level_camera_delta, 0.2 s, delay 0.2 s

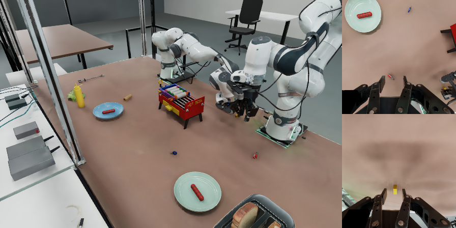R 427 776 1192, 40 86 30, -62 1 79, 40. L 341 565 842, 0 100 0, -25 0 97, 45. Camera 806, 0 55 84, 100 0 0

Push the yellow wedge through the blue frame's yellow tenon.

R502504500500500500499 L500500500500500500499
